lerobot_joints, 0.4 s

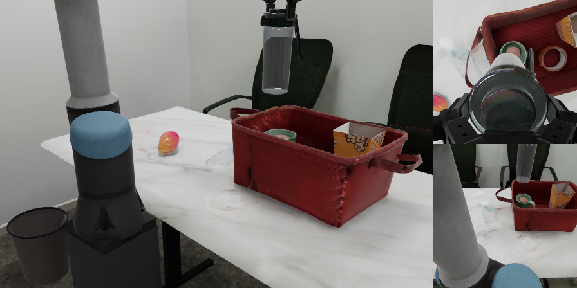R joints -210 -93 82 -78 -90 -6, 467 -118 425, -1 0 -100, -41 -91 0, 76. Camera -435 -649 470, 73 59 -35, 63 -78 0
{"j1.pos": -210.5, "j2.pos": -92.7, "j3.pos": 81.8, "j4.pos": -78.4, "j5.pos": -89.9, "j6.pos": -6.1, "grip.pos": 89}

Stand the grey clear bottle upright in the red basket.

{"j1.pos": -219.0, "j2.pos": -85.7, "j3.pos": 80.1, "j4.pos": -84.2, "j5.pos": -90.2, "j6.pos": -16.1, "grip.pos": 42}
